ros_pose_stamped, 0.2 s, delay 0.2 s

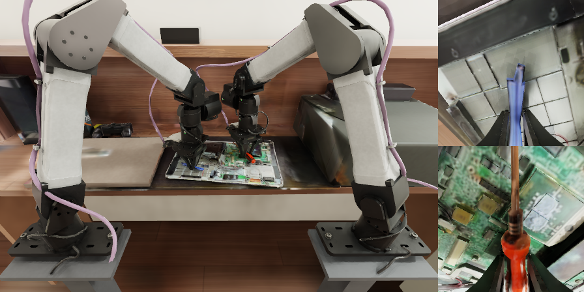R 304 -89 34, -3 -2 -100, 44 -90 1, 18. L 251 83 26, -2 2 -100, 90 -44 -3, 11. Camera -249 2 417, 84 0 -54, 0 -100 0
right_pose: {position: {x: 0.3044, y: -0.0886, z: 0.0344}, orientation: {x: 0.974, y: 0.225, z: -0.018, w: 0.007}}
right_gripper: {position: 0.0178}
left_pose: {position: {x: 0.2508, y: 0.0829, z: 0.0262}, orientation: {x: -0.847, y: -0.531, z: 0.005, w: 0.014}}
left_gripper: {position: 0.0106}

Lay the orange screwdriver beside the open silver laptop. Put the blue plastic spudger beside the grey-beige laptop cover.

right_pose: {position: {x: 0.3068, y: -0.0891, z: 0.0743}, orientation: {x: 0.975, y: 0.221, z: -0.011, w: 0.004}}
right_gripper: {position: 0.0000}
left_pose: {position: {x: 0.2507, y: 0.0832, z: 0.0672}, orientation: {x: -0.847, y: -0.531, z: 0.003, w: 0.004}}
left_gripper: {position: 0.0044}
